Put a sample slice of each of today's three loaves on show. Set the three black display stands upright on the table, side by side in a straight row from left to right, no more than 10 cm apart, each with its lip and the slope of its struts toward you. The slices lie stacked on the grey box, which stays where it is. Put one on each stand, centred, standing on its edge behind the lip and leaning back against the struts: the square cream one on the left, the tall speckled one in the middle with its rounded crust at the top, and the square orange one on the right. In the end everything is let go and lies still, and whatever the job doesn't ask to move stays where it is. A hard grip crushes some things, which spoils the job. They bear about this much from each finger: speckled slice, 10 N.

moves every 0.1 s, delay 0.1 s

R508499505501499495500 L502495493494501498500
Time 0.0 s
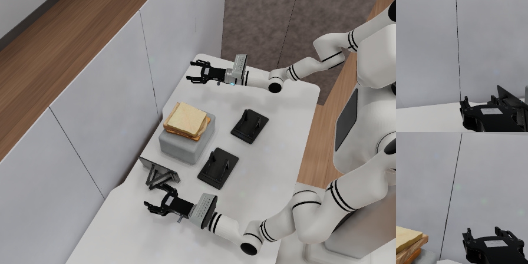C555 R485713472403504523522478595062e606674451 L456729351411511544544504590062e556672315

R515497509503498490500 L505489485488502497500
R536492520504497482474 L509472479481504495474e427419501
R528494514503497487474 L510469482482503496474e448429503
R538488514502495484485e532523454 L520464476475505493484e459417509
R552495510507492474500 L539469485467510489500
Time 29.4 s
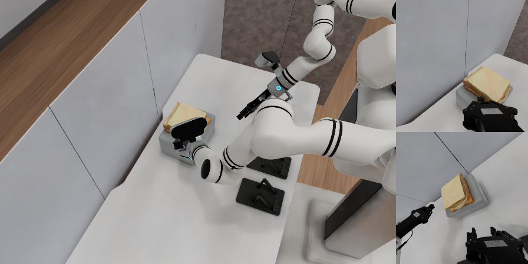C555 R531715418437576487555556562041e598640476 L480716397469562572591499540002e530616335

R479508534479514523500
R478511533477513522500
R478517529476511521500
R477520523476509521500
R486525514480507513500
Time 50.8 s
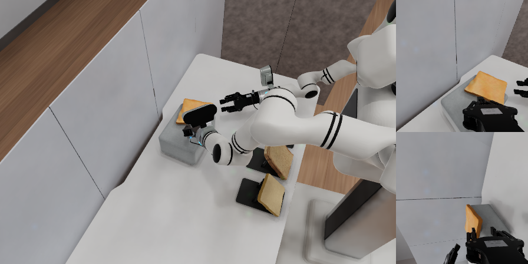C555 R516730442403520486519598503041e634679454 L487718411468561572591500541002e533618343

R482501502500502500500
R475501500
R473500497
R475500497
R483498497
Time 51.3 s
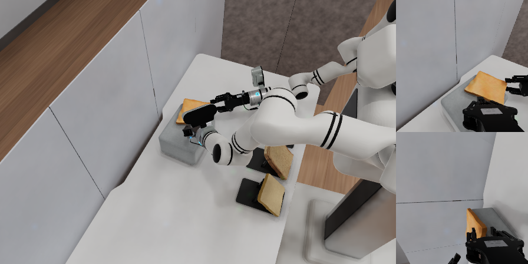C555 R506731442403520488520598503041e626679452 L487718411468561572591500541002e533618343

R490498498
R495497500500501500482
R497494500500501500482
R498492499499500501489
R498491501
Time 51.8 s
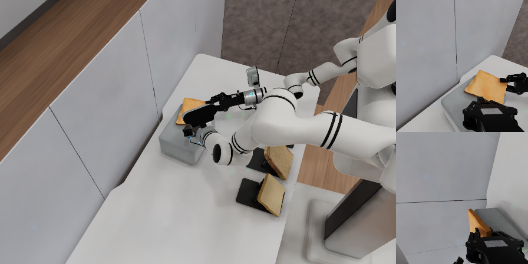C555 R502729441403519488519598502025e623679452 L487718411468561572591500541002e533618343

R499487501500500500487
R499483501500500500487
R499482502500500500492
R500484502
R500490502
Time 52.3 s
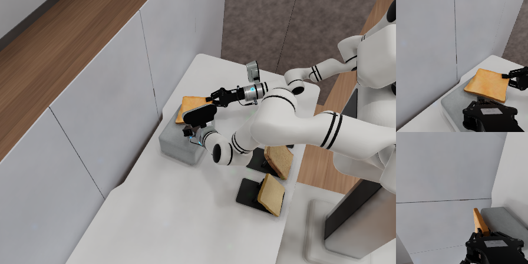C555 R501722441403519487519598502014e627679454 L487718411468561572591500541002e533618343

R500496502
R500500502500501500507
hold
hold
hold
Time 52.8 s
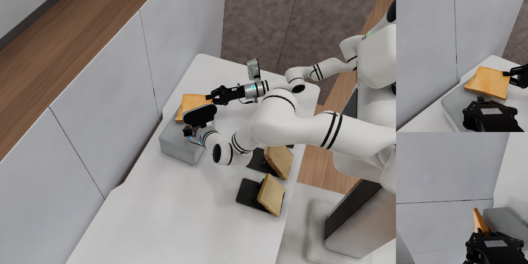C555 R501720441403519488519598502014e629678455 L487718411468561572591500541002e533618343

hold
R508495505499500495500
R515491509497501491500
R532480518494502482500
R547474522491502474500
R556468522492502472500
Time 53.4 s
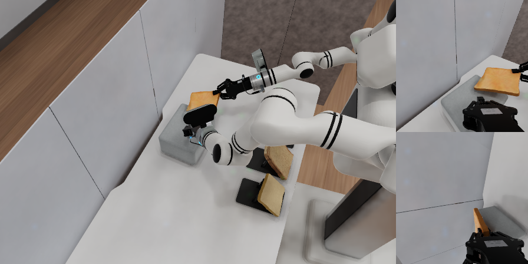C555 R511716446409539487540591492014e637673462 L487718411468561572591500541002e533618343

R560472519493501471500
R562475516493500470500e501424558
R563477516494500470500e496413551
R564480516495501470500
R564483514494502470500
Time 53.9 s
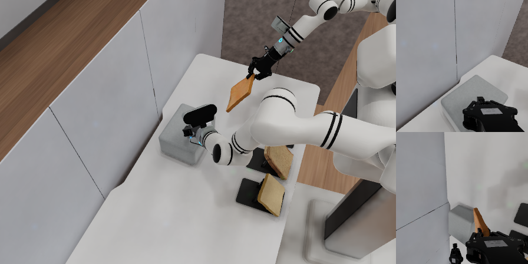C555 R544704452442578477581553475014e641643486 L487718411468561572591500541002e533618343

R564490508493502470500
R564495503493502470500
R559508492492502470500
R552521483491503470500
R530536472490503470500
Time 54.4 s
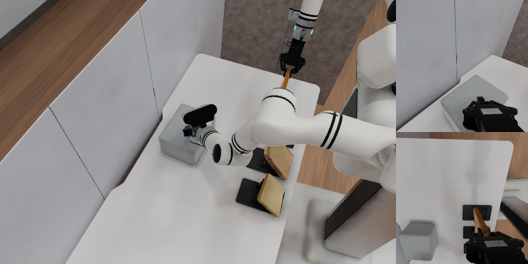C555 R577704451491593465595497468014e635626490 L487718411468561572591500541002e533618343

R510546466489502470500
R496544469491500477500
R492541475493500483500
R495528485496501491500
R500516493499500496500
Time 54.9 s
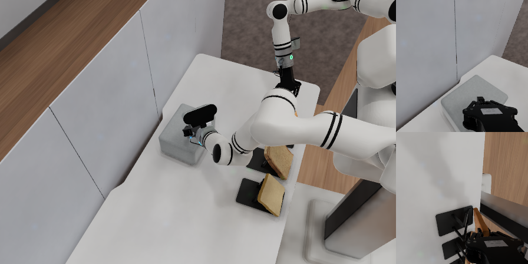C555 R581724439527583452583455468014e610641484 L487718411468561572591500541002e533618343

R501507499
R501502499
hold
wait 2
R501504500501502500500 L498498495500499500500
R501508499502503499500 L496496489500497500500
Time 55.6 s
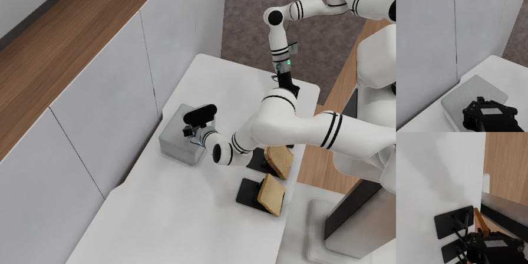C555 R581727437528583451582453468014e608644482 L487718411468561572591500541002e532618343

R502513498503504498500 L492493477500493500538
R502516496503505498500 L490490469500490500538
R502513497 L488488464500488499525
R502509498 L488487464500488499506
R500505500 L488487464500488500500
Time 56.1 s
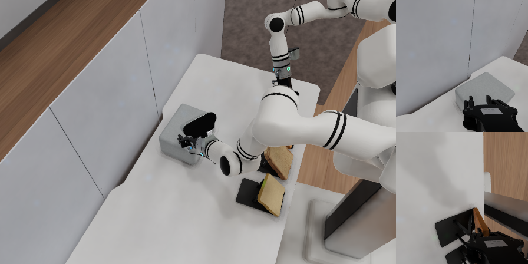C555 R581733437527584453579453461014e608647481 L482714397457562566584500554038e531612339

R501503500 L488488464500488500500
R500500501500500500514 L488488463500488500500
R499498502500500500513 L488487463501488501500
R497492505500500500508 L490489469501490501500
R495486508 L492492474500491500500
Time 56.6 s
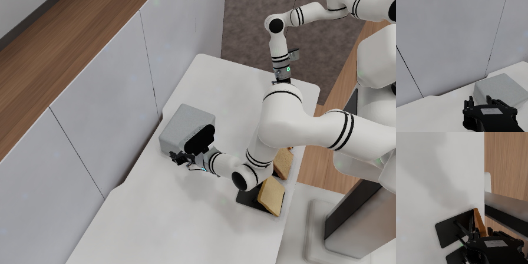C555 R581733437528584453579452461026e608647481 L476708378444561556570500571038e531605334

R493480512499500501500 L495496485500495500500
R492475514497500501500 L498497496
R495473515489500504500
R498474515481500508500
R503478515478503508500
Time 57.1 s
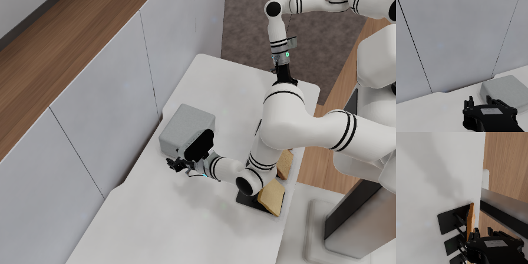C555 R579720443523576440583452472026e608643483 L475707372441561552566500575038e531603332

R503480511478503507500
R502489506486503504500
R499495501494503501500
R499497499
R499499499
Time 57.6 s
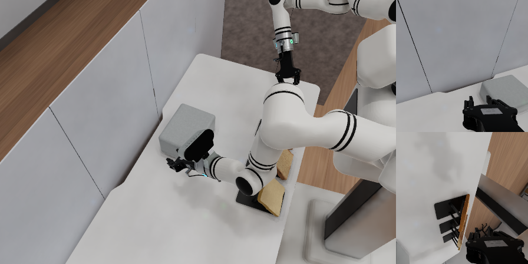C555 R580715446516563424586453479026e609644483 L475707372441561552566500575038e531603332

hold
hold
hold
hold
hold
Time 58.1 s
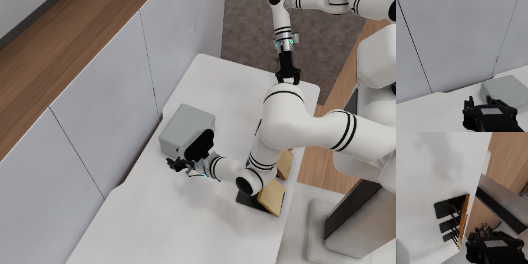C555 R580715446516563424586453479026e609644482 L475707372441561552566500575038e531603332

hold
hold
hold
hold
hold
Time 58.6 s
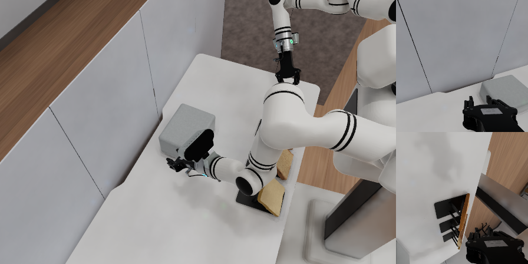C555 R580715446516563424586453479026e609644482 L475707372441561552566500575038e531603332

hold
hold
hold
hold
hold
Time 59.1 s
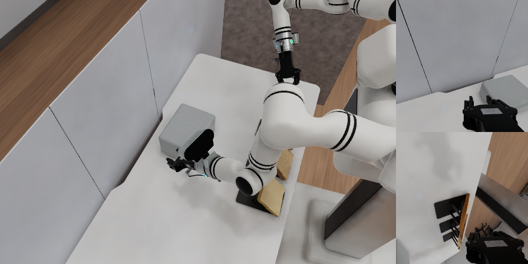C555 R580715446516563424586453479026e609644482 L475707372441561552566500575038e531603332

done
